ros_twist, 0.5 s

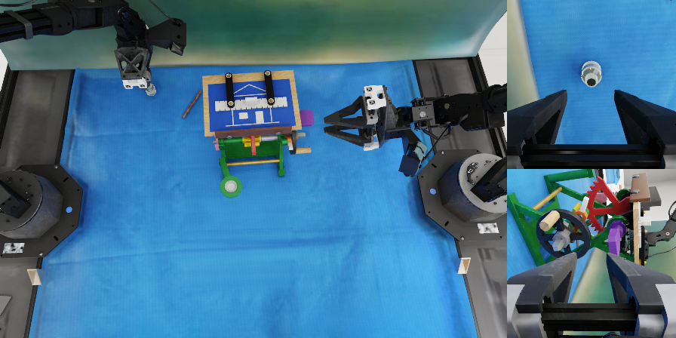R 119 -167 145, -1 98 -21, 14 21 97, 29. L 308 241 68, 0 1 -100, -100 -3 0, 47. Camera -207 3 771, 36 -1 -93, -3 -100 0

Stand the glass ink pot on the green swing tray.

right_twist: {linear: {x: -0.019, y: 0.003, z: -0.034}, angular: {x: -0.06, y: -0.06, z: 0.06}}
right_gripper: {position: 0.030}
left_twist: {linear: {x: 0.000, y: 0.000, z: 0.000}, angular: {x: 0.00, y: 0.00, z: 0.00}}
left_gripper: {position: 0.046}
